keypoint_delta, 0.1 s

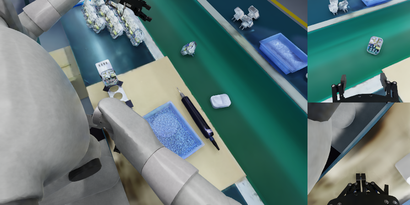R -119 689 176, -4 100 -2, 31 4 95, 2. L -25 508 721, 82 57 8, 8 3 -100, 71. Camera 701, 0 88 47, 100 0 0

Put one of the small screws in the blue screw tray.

R500496500501499504498499495
